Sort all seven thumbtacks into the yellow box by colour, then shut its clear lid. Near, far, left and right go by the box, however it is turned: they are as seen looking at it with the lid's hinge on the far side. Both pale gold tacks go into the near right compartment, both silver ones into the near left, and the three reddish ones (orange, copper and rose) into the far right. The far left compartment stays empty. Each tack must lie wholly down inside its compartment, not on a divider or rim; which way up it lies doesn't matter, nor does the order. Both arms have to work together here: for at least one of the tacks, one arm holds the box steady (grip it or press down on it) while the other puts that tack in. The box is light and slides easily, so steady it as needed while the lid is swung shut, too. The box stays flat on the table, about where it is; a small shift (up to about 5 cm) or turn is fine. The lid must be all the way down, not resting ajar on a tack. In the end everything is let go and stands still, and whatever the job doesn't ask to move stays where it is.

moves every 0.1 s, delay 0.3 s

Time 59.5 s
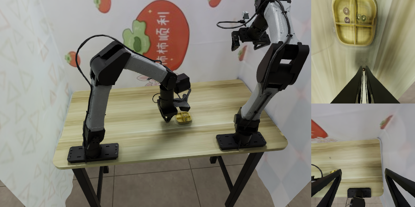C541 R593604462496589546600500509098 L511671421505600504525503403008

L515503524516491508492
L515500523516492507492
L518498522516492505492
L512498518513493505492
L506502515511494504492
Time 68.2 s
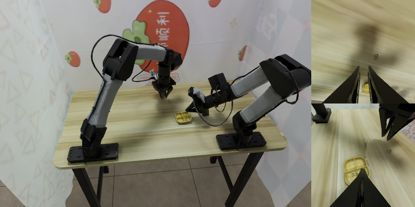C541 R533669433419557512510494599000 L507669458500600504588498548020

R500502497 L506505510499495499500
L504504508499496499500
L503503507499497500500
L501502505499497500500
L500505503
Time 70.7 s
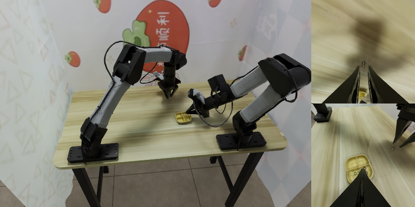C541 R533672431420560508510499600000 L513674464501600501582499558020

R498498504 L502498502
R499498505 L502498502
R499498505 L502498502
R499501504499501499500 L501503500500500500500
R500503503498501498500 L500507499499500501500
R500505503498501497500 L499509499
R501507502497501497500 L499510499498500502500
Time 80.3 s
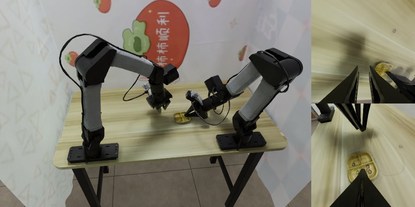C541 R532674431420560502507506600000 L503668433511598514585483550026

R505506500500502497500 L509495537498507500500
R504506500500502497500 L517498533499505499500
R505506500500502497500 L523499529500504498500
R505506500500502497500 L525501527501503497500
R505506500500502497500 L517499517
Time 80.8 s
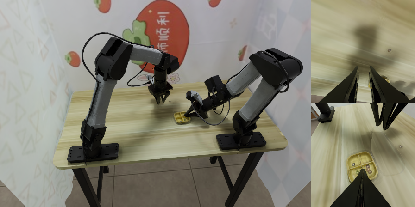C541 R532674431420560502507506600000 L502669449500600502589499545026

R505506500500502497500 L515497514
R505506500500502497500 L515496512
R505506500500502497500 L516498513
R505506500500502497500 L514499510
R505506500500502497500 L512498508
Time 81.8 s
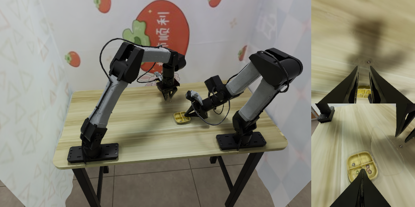C541 R532674431420560502507506600000 L512673461501600502590498543026

R505506500500502497500 L506500502
R504506500500502497500 L506496502
R505506500500502497500 L506494502
R505506500500502497500 L506494502
R504506500500501497500 L506494502
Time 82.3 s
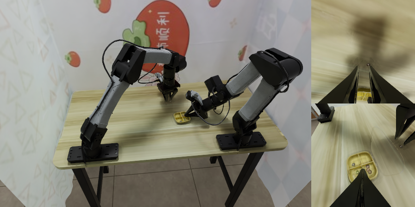C541 R532674431420560502507506600000 L512675461499600501590500543026

R504506500500501497500 L506494502
R504506500500502497500 L506495502
R505506500500502497500 L504497501
R505506500500502497500 L502499499
R504506500500501497500
R504506500500501497500
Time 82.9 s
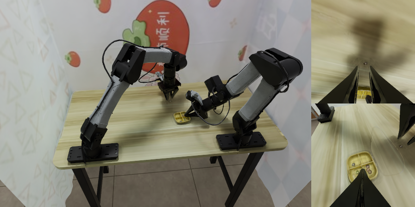C541 R532674431420560502507506600000 L514674462502600502590498543026

R505506500500502497500
R504506500500502497500
R504506500500501497500
R505506500500502497500
R505506500500502497500 L501506501499500501500
R504506500500502497500 L502512502498501502500
R504506500500501497500 L503511502
R505506500500502497500 L502506501
R504506500500502497500 L502499501
R504506500500502497500 L502496502
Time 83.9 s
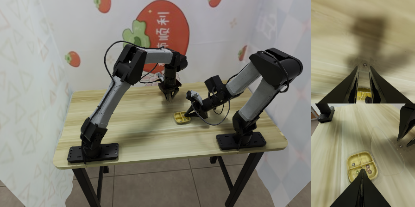C541 R532674431420560502507506600000 L514676462500600500590500543026

R505506500500501497500 L502496502
R505506500500502497500 L502496502
R504506500500501497500 L500501501
R504506500500502497500 L499507499499500501500
R505506500500502497500 L497509498
R505506500500502497500 L497511497
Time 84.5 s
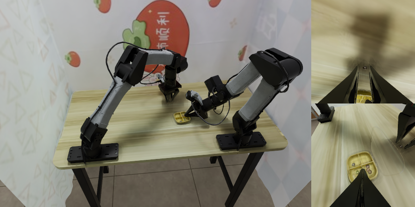C541 R532674431420560502507506600000 L514677462500600499590501543026

R505506500500502497500 L498509498499500501474
R504506500500501497500 L497508497498500502474
R505506500500502497500 L497508497498500502492
R505506500500502497500 L498508498
R504506500500501497500 L499508499
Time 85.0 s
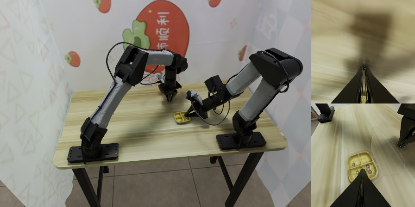C541 R532674431420560502507506600000 L514678462499600499590501543004

R504506500500501497500 L499508499
R504506500500502497500 L500499500501500500500
R504506500500502497500 L501491501502500498500
R505506500500502497500 L501483502503500497500
R505506500500501497500 L502475503505500496500
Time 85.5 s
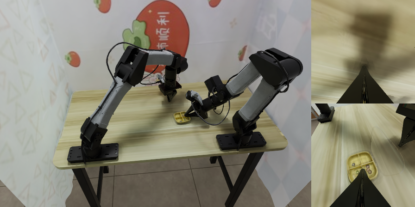C541 R532674431420560502507506600000 L514678462499600499590501543000

R505506500500502497500 L497468490504500496500
R504506500500502497500 L492461478504500496500
R505506500500502497500 L492461477504500496500
R505506500500502497500 L491464473505500496500
R504506500500501497500 L486472468504499497500
R505506500500501497500 L481476463502499498500
R504506500500502497500 L484477461506498493500
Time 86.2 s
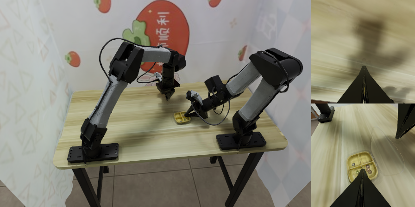C541 R532674431420560502507506600000 L511671457500600500591500542000

R504506500500502497500 L488480460510497489500
R505506500500502497500 L490482463509496490500
R505506500500502497500 L497488462509495489500
R504506500500501497500 L503496461511494486500
R505506500500502497500 L501499465509494489500
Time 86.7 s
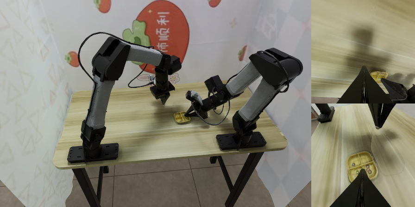C541 R532674431420560502507506600000 L505666443507600506591491542000

R504506500500501497500 L508498469509493489500
R504506500500501497500 L517499475512492487500
R504506500500502497500 L514500479510492490500
R504506500500502497500 L515499485510491491500
R505506500500502497500 L518496495511491490500
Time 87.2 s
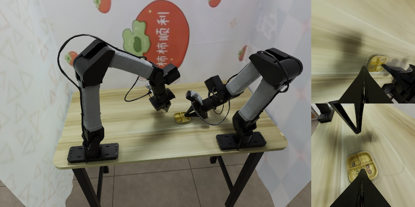C541 R532674431420560502507506600000 L510666429525595518586469541000

R505506500500502497500 L520495496511492490500
R505506500500502497500 L510498498508493494500
R505506500500502497500 L505504500506493497500
R505506500500501497500 L503509502505494498500
R505506500500502497500 L502511502504495499500
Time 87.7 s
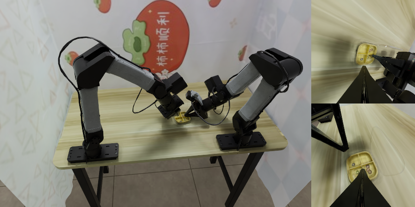C541 R532674431420560502507506600000 L522666423539587531578451540000

R504506500500501497500 L500510501503496500500
R504506500500502497500 L500508501503497499500
R504506500500502497500 L499506500503497499500
R505506500500502497500 L495507499502497501500
R505506500500502497500 L492510498502498503500
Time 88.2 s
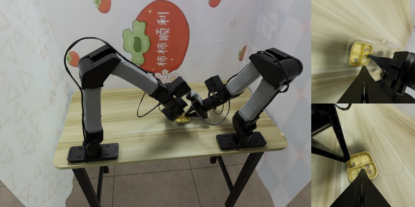C541 R532674431420560502507506600000 L526668424542584536574446540000

R504506500500501497500 L492510499501498503500
R505506500500502497500 L492508499501498502500
R505506500500502497500 L493505499
R504506500500501497500 L493503499
R504506500500501497500 L494502499
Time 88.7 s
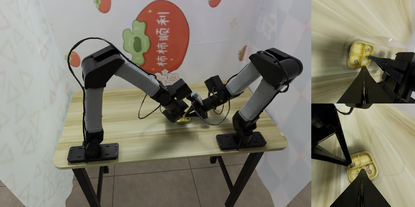C541 R532674431420560502507506600000 L527671424541584536574446541000

R505506500500502497500 L493502499
R504506500500502497500 L495501499
R505506500500502497500 L497498500
R505506500500501497500 L500496501
R504506500500501497500 L501495501
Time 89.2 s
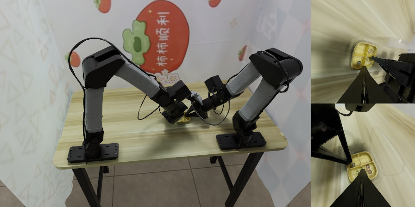C541 R532674431420560502507506600000 L526672423539584537574447541000

R504506500500502497500 L501495500
R505506500500502497500 L501496500
R505506500500502497500 L501496500
R505506500500502497500 L501497500
R505506500500501497500 L501498500
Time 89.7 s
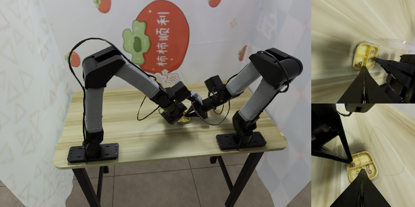C541 R532674431420560502507506600000 L525673423539584538574447541000

R505506500500501497500
R504506500500501497500
R504506500500502497500
R504506500500502497500 L498501504500499501500
R505506500500501497500 L495504508500498501500
R505506500500501497500 L494507507500498502500
R504506500500501497500 L495509505499498503500
R504506500500502497500 L494510505499498503500
R504506500500502497500 L495509505499498503500
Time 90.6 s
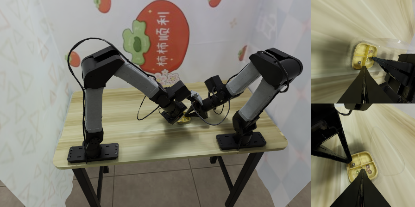C541 R532674431420560502507506600000 L525672424540584538574446541000

R505506500500501497500 L495509505499498503500
R505506500500501497500 L495509505499498503500
R504506500500502497500 L495509505499498503514
R504506500500502497500 L495509505499498503514
R505506500500502497500 L495509504499499503510
R505506500500502497500 L497507502
R505506500500502497500 L498503501
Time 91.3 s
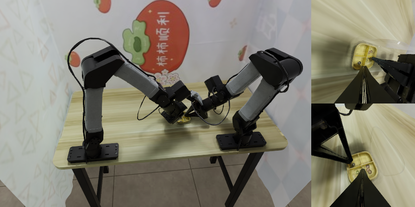C541 R532674431420560502507506600000 L525672424539584538574447542008

R505506500500501497500
R504506500500501497500 L501493501501500498500
R504506500500502497500 L504486501502500496500
R504506500500502497500 L502474496503500493500
R505506500500502497500 L501462492504500490500
